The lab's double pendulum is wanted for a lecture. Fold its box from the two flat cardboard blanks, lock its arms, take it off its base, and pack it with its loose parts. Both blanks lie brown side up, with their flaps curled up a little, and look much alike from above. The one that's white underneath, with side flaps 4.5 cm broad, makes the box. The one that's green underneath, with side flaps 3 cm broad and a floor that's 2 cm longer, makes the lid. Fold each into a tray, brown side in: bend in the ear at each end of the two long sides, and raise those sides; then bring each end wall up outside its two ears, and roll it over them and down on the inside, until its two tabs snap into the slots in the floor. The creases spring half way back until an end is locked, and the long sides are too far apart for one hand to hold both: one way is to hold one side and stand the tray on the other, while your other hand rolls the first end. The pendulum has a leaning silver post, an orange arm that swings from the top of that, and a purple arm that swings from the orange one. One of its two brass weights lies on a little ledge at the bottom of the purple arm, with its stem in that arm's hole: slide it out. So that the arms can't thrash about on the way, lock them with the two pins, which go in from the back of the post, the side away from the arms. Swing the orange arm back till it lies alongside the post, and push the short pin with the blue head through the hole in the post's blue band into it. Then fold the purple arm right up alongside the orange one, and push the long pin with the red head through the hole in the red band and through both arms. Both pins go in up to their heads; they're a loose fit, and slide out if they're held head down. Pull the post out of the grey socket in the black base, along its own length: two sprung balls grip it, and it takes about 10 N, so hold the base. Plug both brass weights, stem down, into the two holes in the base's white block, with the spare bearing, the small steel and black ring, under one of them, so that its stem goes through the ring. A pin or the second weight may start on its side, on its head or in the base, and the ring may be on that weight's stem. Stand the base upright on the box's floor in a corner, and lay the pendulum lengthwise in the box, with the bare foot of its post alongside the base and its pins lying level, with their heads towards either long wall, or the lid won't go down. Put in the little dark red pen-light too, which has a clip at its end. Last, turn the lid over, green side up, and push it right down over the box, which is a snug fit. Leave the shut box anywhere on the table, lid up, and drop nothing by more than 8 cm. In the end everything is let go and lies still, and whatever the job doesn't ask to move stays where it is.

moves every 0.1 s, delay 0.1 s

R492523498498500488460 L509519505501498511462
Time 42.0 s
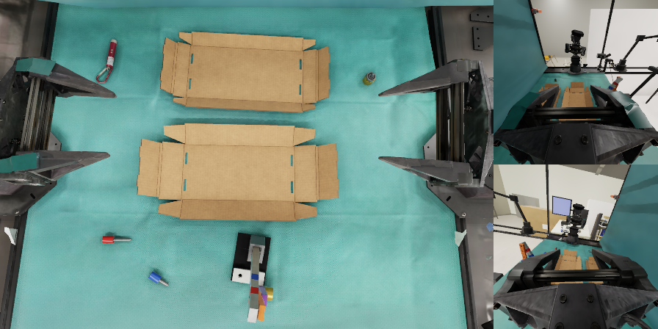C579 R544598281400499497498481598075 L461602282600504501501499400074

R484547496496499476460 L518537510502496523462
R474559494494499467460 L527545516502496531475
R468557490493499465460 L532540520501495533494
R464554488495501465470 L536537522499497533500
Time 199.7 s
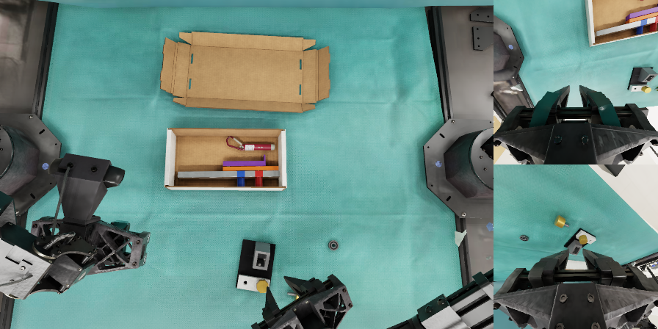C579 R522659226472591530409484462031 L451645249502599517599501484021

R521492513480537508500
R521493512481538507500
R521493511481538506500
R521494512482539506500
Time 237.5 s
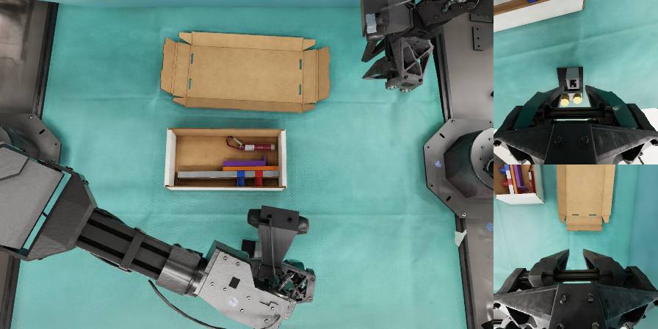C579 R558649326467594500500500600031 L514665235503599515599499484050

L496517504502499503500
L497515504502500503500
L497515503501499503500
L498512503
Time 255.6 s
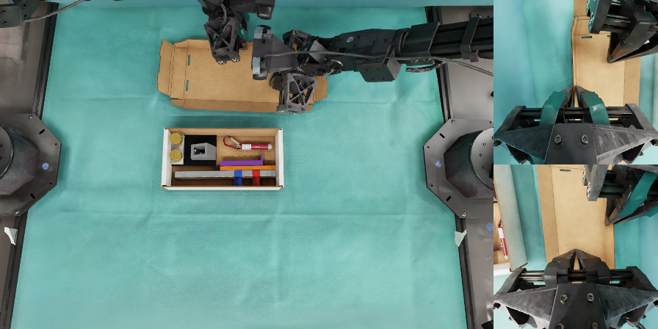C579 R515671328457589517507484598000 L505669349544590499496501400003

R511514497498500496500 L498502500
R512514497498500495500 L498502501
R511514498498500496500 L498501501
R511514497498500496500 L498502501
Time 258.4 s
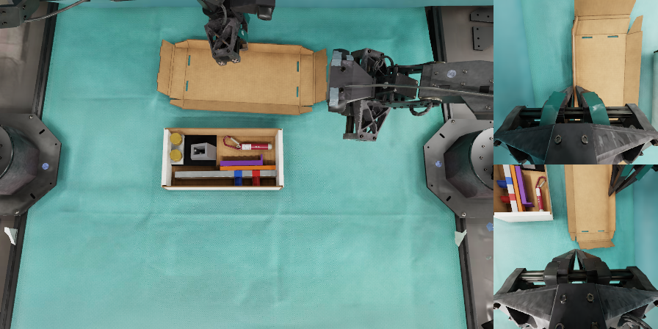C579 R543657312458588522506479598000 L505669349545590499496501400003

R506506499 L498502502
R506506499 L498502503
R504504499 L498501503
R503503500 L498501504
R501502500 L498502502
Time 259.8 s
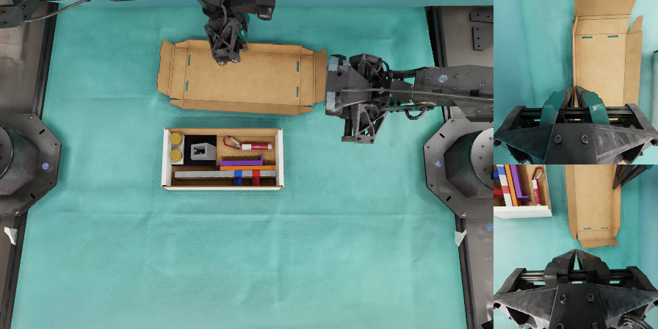C579 R544663312460589522507480598000 L505669349545590499496501400003

R493525499 L498502502
R493524499 L498502503
R488515500 L498501503
R483507501 L498502502
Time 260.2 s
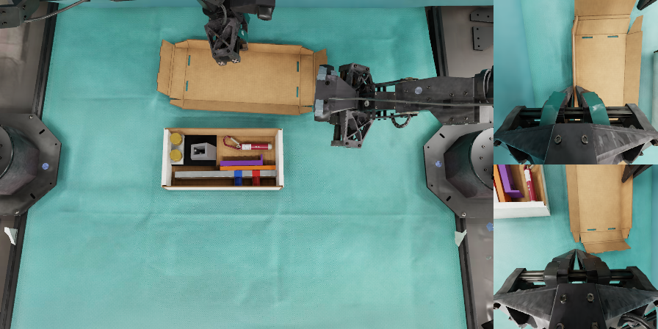C579 R542672312461589521507480598000 L505669349545590499496501400003

R481495506 L497502503
R482488509 L498501503
R482487509 L498501503
R479487510 L498502502
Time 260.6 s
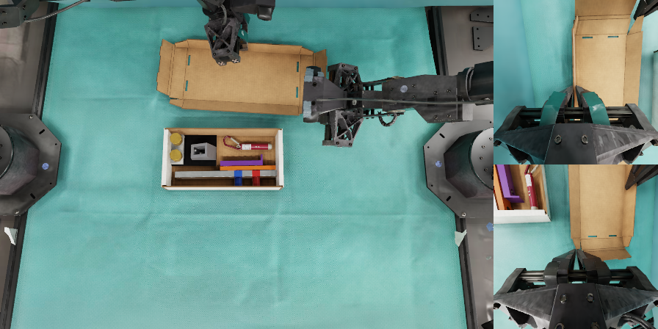C579 R536670313461590521505479598000 L505669349544590499496501400003

R493477509 L498502503
R508465509 L498502503
R510469523498502501500 L498502503
R506481536495502501500 L498502503
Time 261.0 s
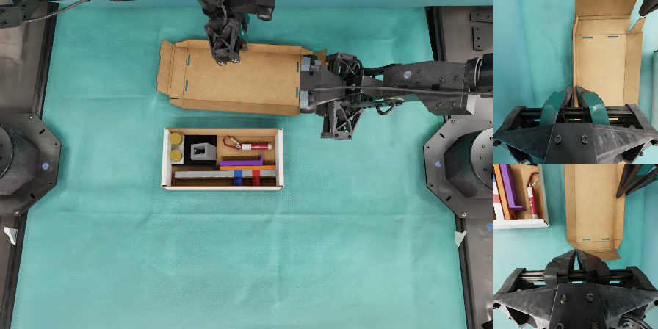C579 R537663316462590520503480598000 L505669349544590499496501400003

R501490544493503502500 L498502503
R499493532494504502500 L498502503
R497495531494504502500 L498501503
R496496534494501501500 L497502503
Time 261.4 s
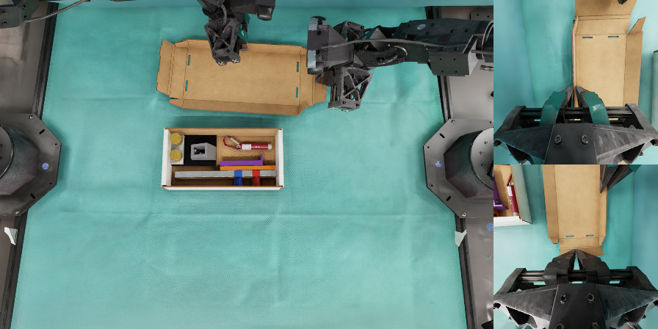C579 R538663327463592514504487599000 L505669349544590499496501400003

R498497544493502501500 L498502501
R498496535495503501500 L498502503
R497496534495502501500 L498501503
R496496536495500501500 L498502502
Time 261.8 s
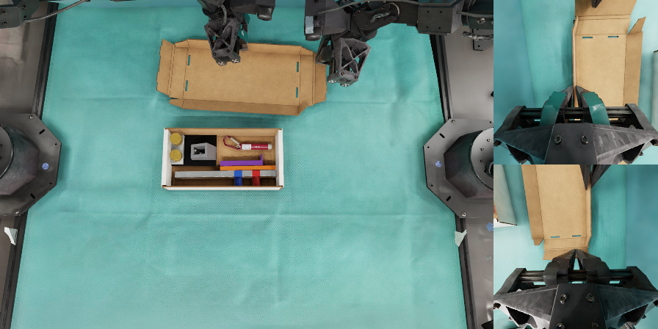C579 R538664339464593507505494600000 L505669349545590499496501400003

R498496544494501501500 L498501503
R499495535496503502500 L498502503
R498500520499502502500 L498502503
R496507508 L498501503
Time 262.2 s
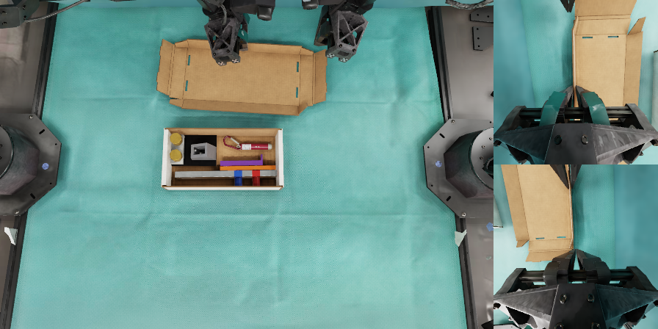C579 R539665349465594502507501600000 L505669349545590499496501400003

R496512505 L498501503
R497515503 L499501503
R496509496 L498501503
R494501489 L498502503
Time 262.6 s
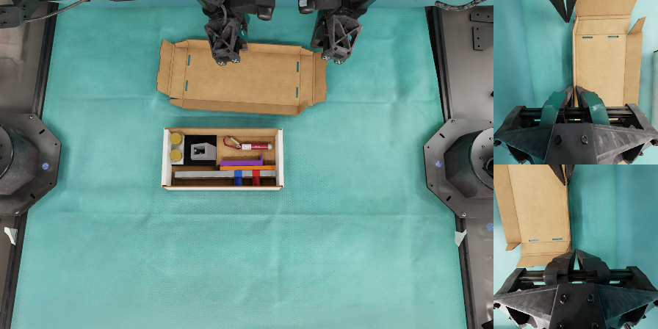C579 R538671350465594503508500600000 L505669349545590499495501400003

R491496484 L498502503
R489495482 L498502503
R493478489 L498501504
R499464494 L498501504
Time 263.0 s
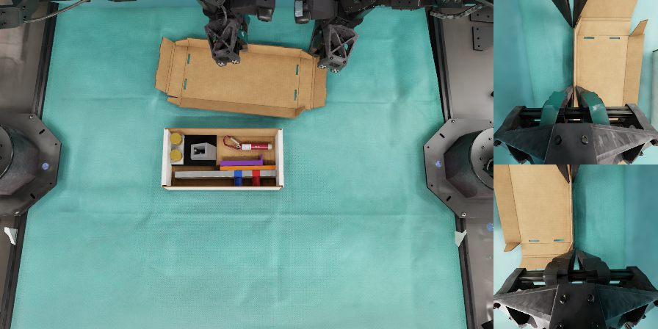C579 R537672346465594503508500600000 L505669348544590498495501400002

R499467498501498502500 L498501504
R498477502502499503500 L499500503
R497486504502500503500 L498502503
R496487504502500503500 L498502503
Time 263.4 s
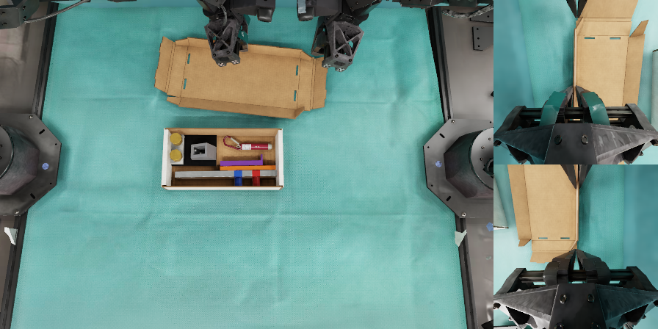C579 R538666344466594501506501600000 L505669348544590498495501400002

R497487505502500503500 L499501503
R497488505502500503500 L499500503
R497490505 L499502503
R498494503 L499501503
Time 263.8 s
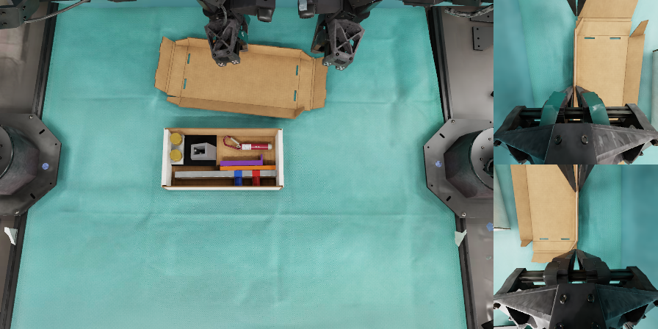C579 R537664344465593502506501600000 L505669348544590498495501400002

R499497502 L498502503
R500498501 L498502502
L499500503
L499501503
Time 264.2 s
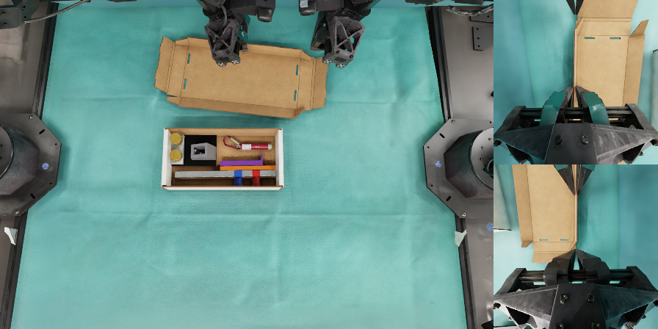C579 R537663345464593502506500600000 L505669348544590499495501400002

L499500504
L498502502
L499501502
L499500503
L499501503
L499500503
L499502501
L498502502
L499502501
L498501502
L498501502
L499501502
hold
R513485499501503501500 L493479505501498500499
R527471496502505502500 L486455509503498500499
R527475493502508504500 L484444507506498499499
R520487490502510505500 L487439503508498497499
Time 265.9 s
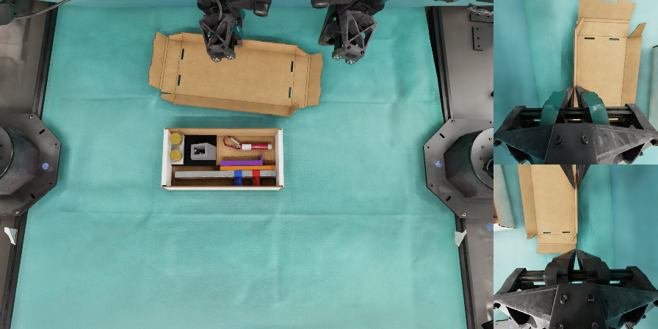C579 R542655345460592507511497599000 L500662351542591502496504400002

R513495488502511505500 L491443498509499497499
R508499489501508503500 L495456496507500498499
R505499488502509504500 L497458488510500497499
R505500486503511505500 L496458480514500497499
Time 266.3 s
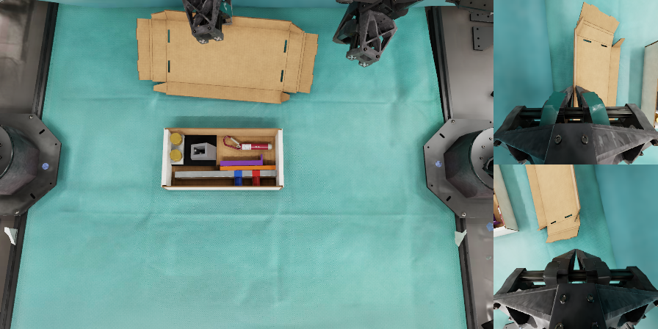C579 R546652343456588515524495597000 L496650352542590511499513401002

R504501486503510505500 L499457477515501497499
R505500485504511506500 L499457474518502497499
R506501484504513506500 L497459473520501497499
R505502486503509504500 L499467477516502497499
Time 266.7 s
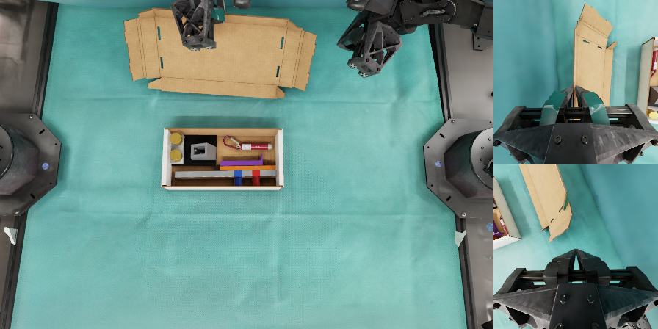C579 R547649340452583528541493591000 L493639345542586529500532405002

R504504486504509504500 L502474473517503497499
R506504486504513506500 L501480467520501498499
R505506485505512506500 L503481461523502498499
R501506487505505503500 L506484470516504498499
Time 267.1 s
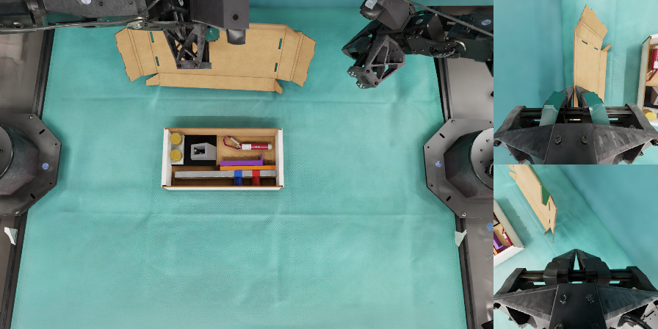C579 R549648336450577540558495581000 L493633336542578547501551414002

R501507489506504502500 L504486475515504499499
R502508491505504501500 L501487483512501498499
R503511490505505501500 L501489486508501499499
R501510490506503500500 L503490490504502498499
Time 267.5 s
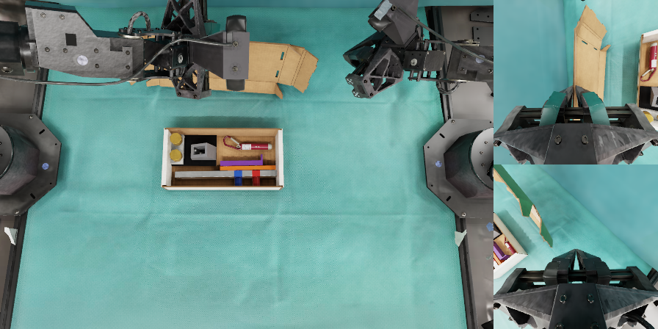C579 R550648334450572548567497574000 L493632329543571555497562422002

R501512489507505501500 L502491496
R501515489507508503500 L502492497
R501518490507508502500 L502492497
R501517491507507500500 L502493497
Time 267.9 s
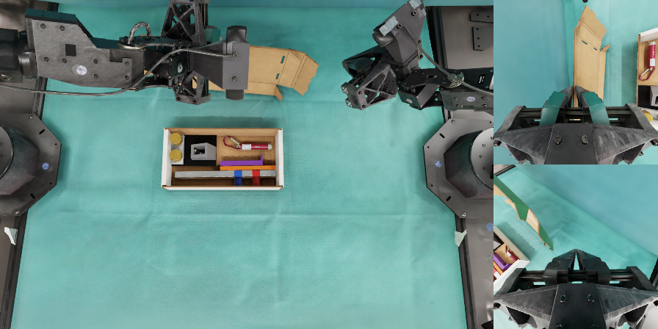C579 R549650331451565558576500565000 L493631329543570556497563423002

R502514495505503498500 L502494497
R502513495504503499500 L502496497
R504514496504505500500 L502497498
R503515494504506500500 L501497499
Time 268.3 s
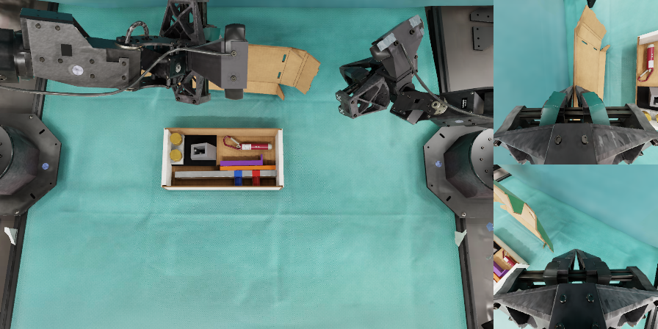C579 R549652330454561564581500559000 L494630328545570556498563423002

R502514493504505500500 L501498500
R503513495503504499500
R503511497503502497500
R504509498502500497500
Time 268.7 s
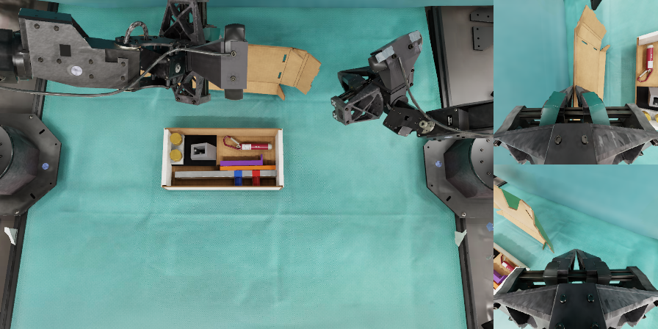C579 R549654329456558569585501553000 L494630328545570556498563423002

R503507499502499497500
R503507499501499497500
R503507498501499497500
R503506499
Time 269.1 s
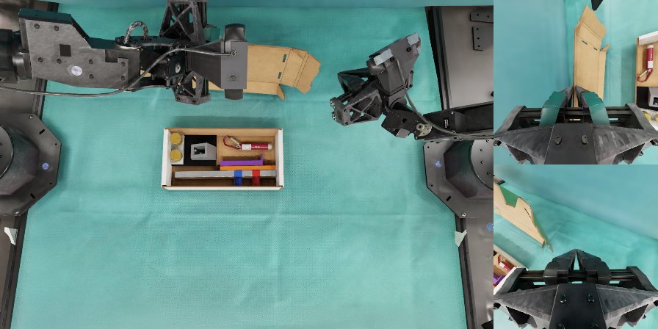C579 R549655328457558569585499553000 L494630328545570556498563423002

R502504499
hold
hold
hold
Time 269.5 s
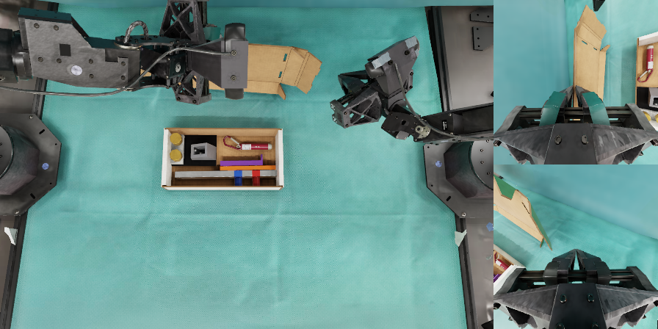C579 R550655328457558569584498554000 L494629328545569556498563423002

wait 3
L499510500
L500518499501500500499
L499526498506500502499
L497529497512500503499
L496526497510502503499
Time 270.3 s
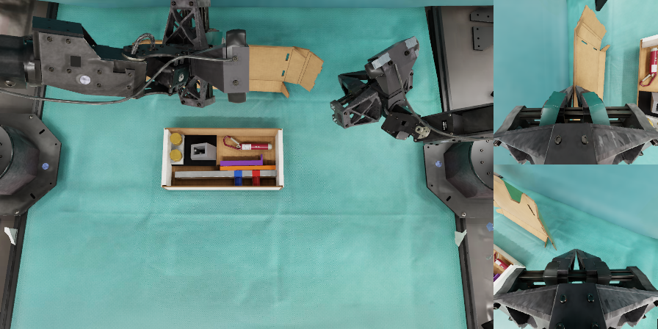C579 R550655328457558569584498554000 L495633328546564561502568427002

L495526499507502504499
L495525500503501504499
L495526500502501504499
L494520499501501504499
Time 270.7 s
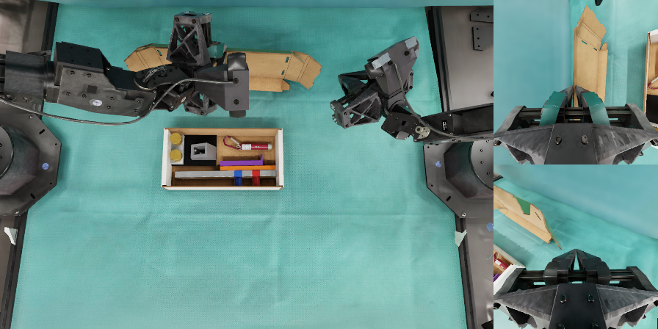C579 R550655328457558569584498554000 L495637329546560565502573432002

L494517498500501504499
R499502497 L494514498505501504499
R497503495 L493514498509500504499
R496504492 L494513497512500504499
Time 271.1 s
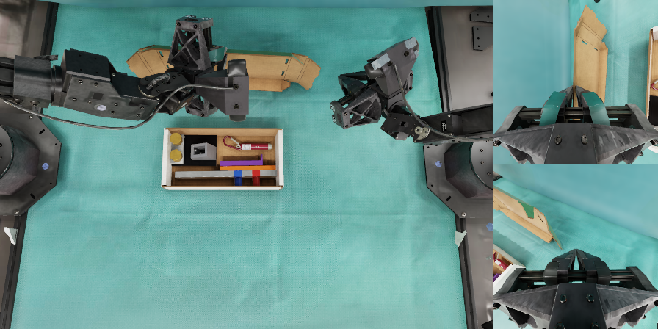C579 R550656327458558569584498554000 L495639329546557568501576436002

R496501495 L493511499508500504499
R497500498 L493512499511501504499
R498498500 L493512500515500504499
R498498501 L492513499519500504499
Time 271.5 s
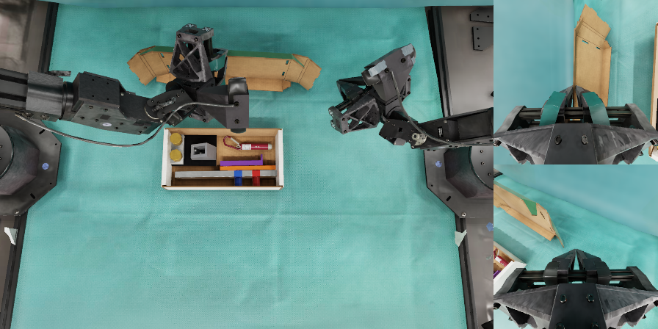C579 R550657326458559569584497554000 L496639329546547575502584446002

R497498500 L492512498520500504499
R498498501 L493512499521500504499
R497497501 L492512500521499504499
R497498500 L492512501520499504499
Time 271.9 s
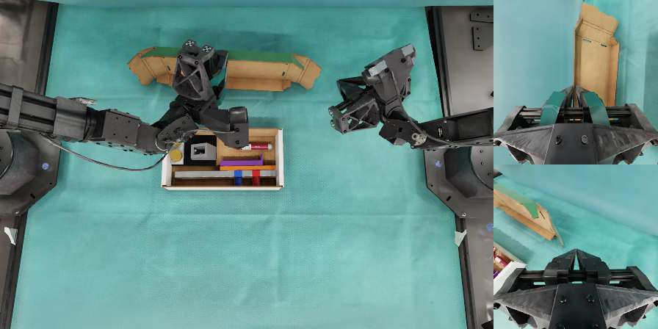C579 R549657326458559569584497554000 L496640328546527585502595468002

R498499500 L492511501520500504499
L491511502521500504499
L491511501521499504499
L491510501514499505499
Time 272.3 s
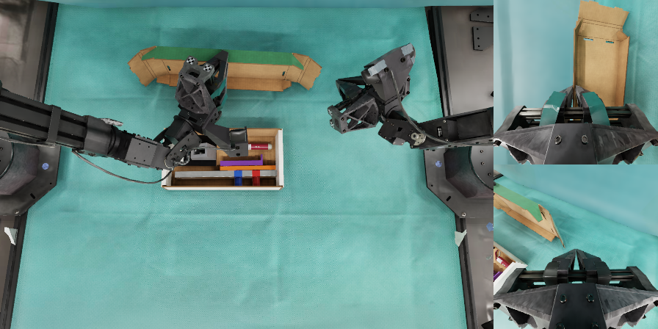C579 R549657326458558569584498554000 L496640328546509588502599489002

L492509501506499505499
L492508503502499504499
L491509503501498504499
L492508503501499504499
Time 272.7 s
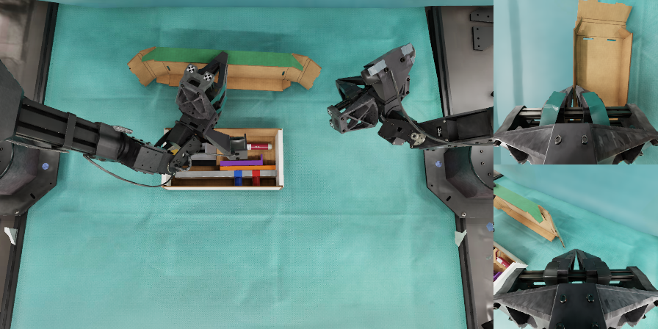C579 R549657326457558569584498554000 L496640328546502589502600497002

L492508502501499504499
L493508502501499503499
L494507502500499503499
L495506502
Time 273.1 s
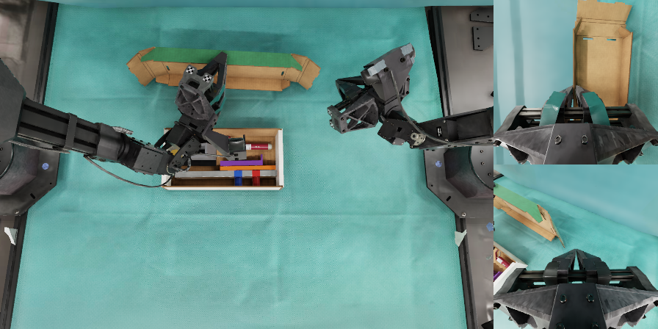C579 R549657326457558569584498554000 L495641328546501589501600499002

L495507502
L495506502
L495507502
L495507502
L495507502
L495506505
L495506509
L495507509
L495507511
L495506511
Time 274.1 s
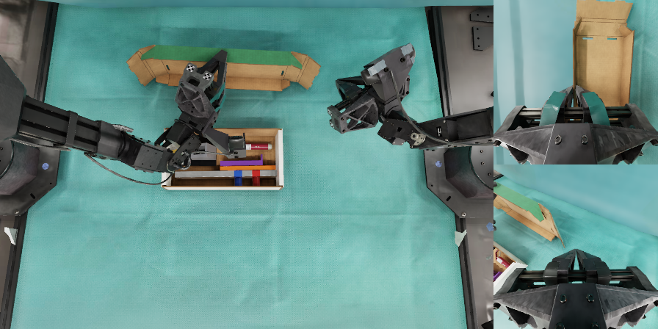C579 R549657326457558569584498554000 L495641329546501589500600499002

L495506511
L495506508
L495506505
L495506504
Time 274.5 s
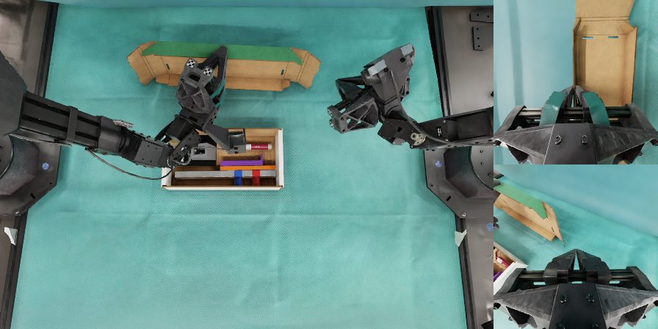C579 R549657326457558569584498554000 L495641331546501589500600499002

L495506504
L495506504
L495506504
L495506503
L495506504
R489488486500502501500 L495506504
R478477473499504501500 L495505504
R464468482498509501500 L495506504
R456464500496514502500 L495506504
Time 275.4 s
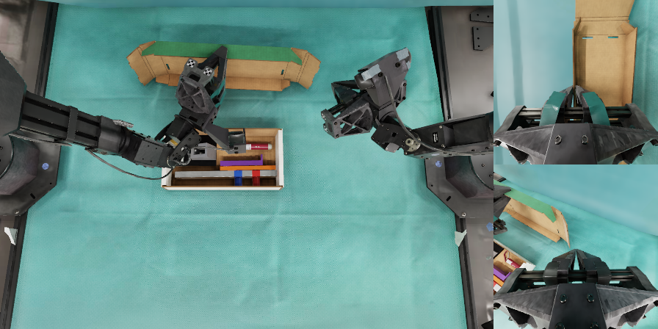C579 R542650320460558571586498550000 L495641331546501589500600499002

R454463516495519502500 L495505504
R454464521495520502500 L495505505
R471477521497514502500 L495506504
R488489521498507502500 L495506504
